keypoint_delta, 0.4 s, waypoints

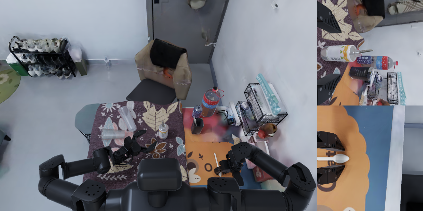R 401 1230 311, 0 100 0, -100 0 -8, 34. L -35 1099 500, 71 26 65, 68 0 -74, 95. Camera 1245, 1 83 55, 100 -1 0

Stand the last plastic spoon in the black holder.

R500502500495500499504500500 L500500500503500497497500503
